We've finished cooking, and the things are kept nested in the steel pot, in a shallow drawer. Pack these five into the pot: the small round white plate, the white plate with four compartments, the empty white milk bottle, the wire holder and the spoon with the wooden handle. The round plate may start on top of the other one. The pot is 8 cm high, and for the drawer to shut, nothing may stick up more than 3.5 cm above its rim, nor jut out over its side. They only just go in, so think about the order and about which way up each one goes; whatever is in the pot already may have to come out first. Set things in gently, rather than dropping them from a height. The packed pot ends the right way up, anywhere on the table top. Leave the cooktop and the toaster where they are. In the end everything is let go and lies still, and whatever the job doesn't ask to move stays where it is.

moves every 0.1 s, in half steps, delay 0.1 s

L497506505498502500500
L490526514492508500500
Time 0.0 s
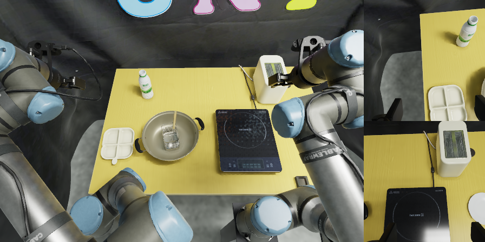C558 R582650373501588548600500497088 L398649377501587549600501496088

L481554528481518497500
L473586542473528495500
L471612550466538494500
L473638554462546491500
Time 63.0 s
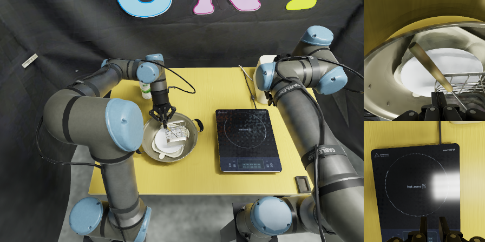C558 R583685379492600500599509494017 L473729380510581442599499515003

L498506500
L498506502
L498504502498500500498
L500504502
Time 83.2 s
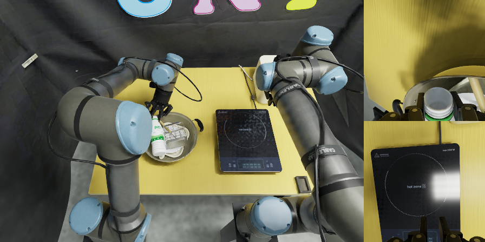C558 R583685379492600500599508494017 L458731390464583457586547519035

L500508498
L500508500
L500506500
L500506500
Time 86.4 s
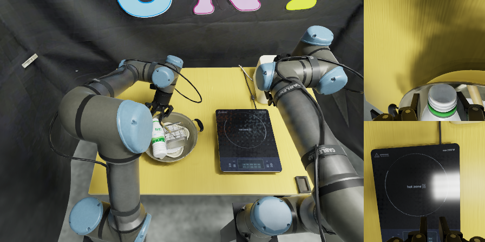C558 R583685379492600500599508494017 L459732391464583457586547519047

L551374566
L552360559
L545374543
L529412525
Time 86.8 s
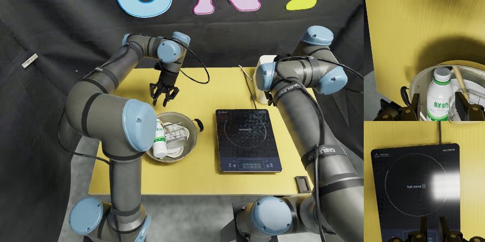C558 R583685379492600500599508494017 L467710402464583458586547520047

L514462510
L504494501
L502504498
L502504498
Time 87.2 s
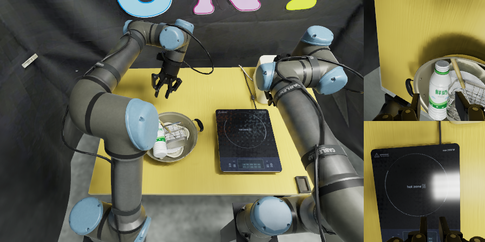C558 R583685379492600500599508494017 L470702404464583458586547520047

hold
hold
hold
hold
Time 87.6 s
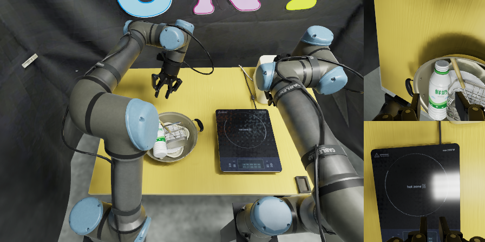C558 R583685379492600500599508494017 L470702404464583457586547519047

hold
hold
hold
hold
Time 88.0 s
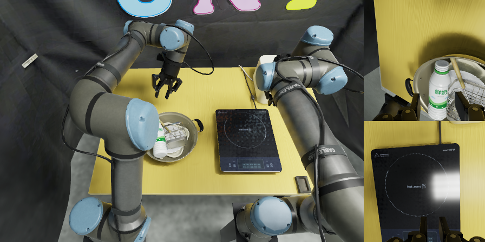C558 R583685379492600500599508494017 L470702404464583457586547519047

hold
hold
hold
hold
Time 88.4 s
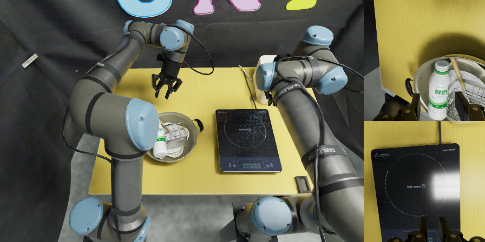C558 R583685379492600500599508494017 L470702404464583457586547519047

done
